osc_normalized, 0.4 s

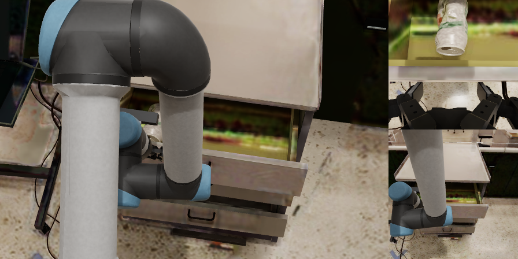R 500 166 627, 40 -2 -92, -5 -100 0, 82. Camera -247 -56 1764, 59 7 -80, 12 -99 0

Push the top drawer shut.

[0.343, -0.019, 0.001, -0.021, -0.205, 0.002, -0.94]
